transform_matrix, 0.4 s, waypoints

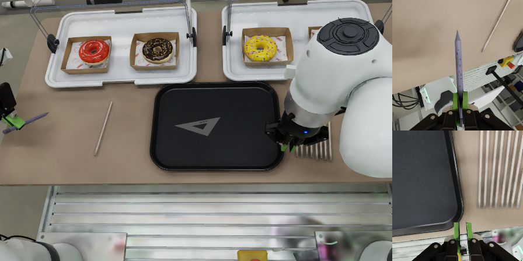R 257 -169 77, -2 0 -100, -14 -99 0, 14. L 307 475 125, -45 -50 -74, 21 -86 46, 9. Camera -6 2 712, 43 6 -90, 1 -100 -7
right matrix: 0.990 -0.143 -0.016 0.257 -0.143 -0.990 0.001 -0.169 -0.016 0.001 -1.000 0.077; gripper: 0.014
left matrix: 0.866 0.210 -0.454 0.307 -0.055 -0.862 -0.503 0.475 -0.497 0.461 -0.735 0.125; gripper: 0.009

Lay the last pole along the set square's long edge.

right matrix: 0.989 -0.145 0.039 0.262 -0.145 -0.989 -0.006 -0.016 0.039 0.001 -0.999 0.073
left matrix: 0.866 0.210 -0.453 0.307 -0.054 -0.863 -0.503 0.475 -0.497 0.460 -0.736 0.125; gripper: 0.000
